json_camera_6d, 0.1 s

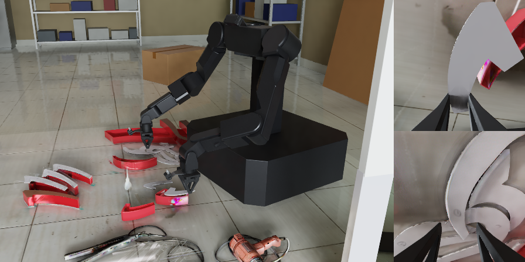R -280 80 2214, 0 93 36, -19 -35 92, 46. L -34 247 1649, 1 93 35, -43 -32 85, 24. Base. Camera 892, 0 -94 -34
{"right": {"position": [-0.280, 0.080, 2.214], "rotation": [-0.981, 0.073, -0.179, -0.193, -0.348, 0.917], "gripper": 0.046}, "left": {"position": [-0.034, 0.247, 1.649], "rotation": [-0.903, 0.160, -0.399, -0.430, -0.317, 0.845], "gripper": 0.024}, "base": [0.000, 0.000, 0.000]}

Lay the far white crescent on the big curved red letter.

{"right": {"position": [-0.281, 0.080, 2.213], "rotation": [-0.981, 0.073, -0.179, -0.193, -0.348, 0.917], "gripper": 0.046}, "left": {"position": [-0.034, 0.248, 1.649], "rotation": [-0.903, 0.160, -0.400, -0.431, -0.316, 0.845], "gripper": 0.000}, "base": [0.000, 0.000, 0.000]}
